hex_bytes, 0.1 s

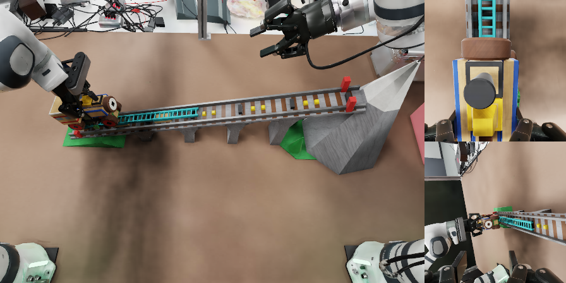R 124 433 483, -84 55 6, 53 83 -15, 58. L -378 690 460, 24 97 -1, -2 -1 -100, 64. Camera 847, 2 89 45, 100 -3 0

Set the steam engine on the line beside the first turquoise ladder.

800800800800800800587801802820800800800BB6
